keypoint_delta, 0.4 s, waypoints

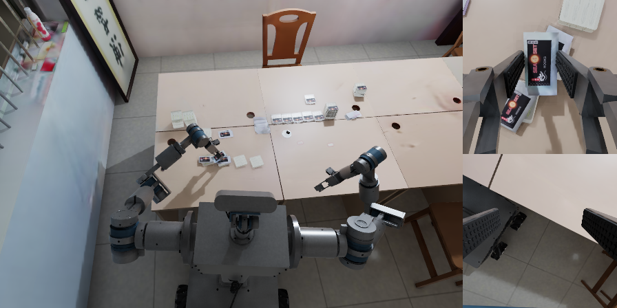R 467 1193 508, -3 97 22, 84 -9 53, 93. L -46 1329 738, 32 94 15, 53 -5 -85, 40. Camera 1388, 1 87 49, 100 -2 0

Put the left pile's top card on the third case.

R498498502500500500500500500 L573500491508496516508496505
